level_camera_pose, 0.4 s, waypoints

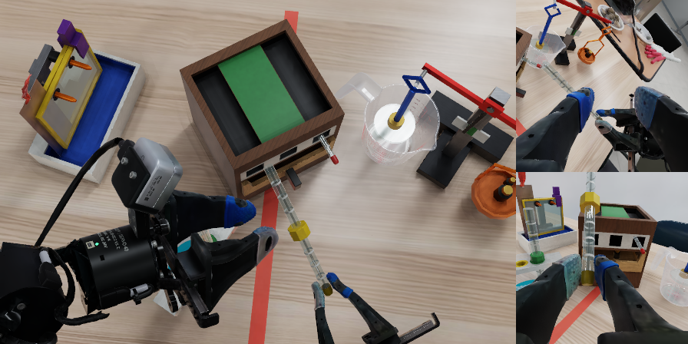R 68 650 76, -46 -9 88, 89 -8 45, 10. L 1 526 112, 89 31 33, 45 -55 -70, 34. Camera 818, 0 96 29, 100 0 0
R517663269454491588589492545010 L500632278589531533545445430034

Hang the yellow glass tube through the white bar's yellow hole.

R517659269456468584590490544000 L500632278589531533546445430034
